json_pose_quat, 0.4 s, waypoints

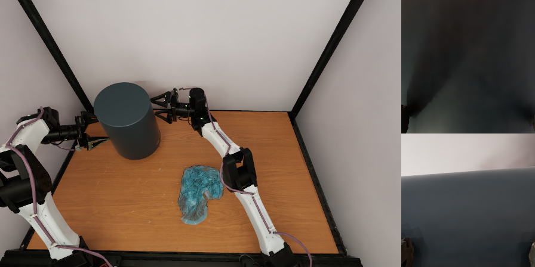R 536 133 239, 6 100 3, 18 1 -98, 90. L 443 330 209, 43 -86 -28, 90 39 18, 90. Camera -55 -56 811, 63 0 -78, 2 -100 1
{"right": {"position": [0.536, 0.133, 0.239], "rotation": [0.711, -0.697, -0.041, -0.084], "gripper": 0.090}, "left": {"position": [0.443, 0.330, 0.209], "rotation": [0.537, 0.483, 0.639, -0.264], "gripper": 0.090}}

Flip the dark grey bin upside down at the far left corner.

{"right": {"position": [0.523, 0.165, 0.182], "rotation": [0.687, -0.726, 0.014, -0.016]}, "left": {"position": [0.436, 0.356, 0.175], "rotation": [0.544, 0.394, 0.655, -0.346]}}
